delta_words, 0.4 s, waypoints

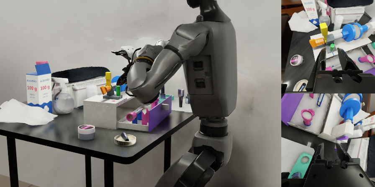R 10 227 1324, -43 76 -49, -89 -46 8, 32. L -60 193 1093, -63 59 50, 63 1 78, 28. Camera 340, 0 21 98, 100 -1 0

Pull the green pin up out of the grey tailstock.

R left 21 up 1 away 16 tipnear 4 cw 13 tipleft 4 open 1 L right 5 down 4 tipright 1 close 1
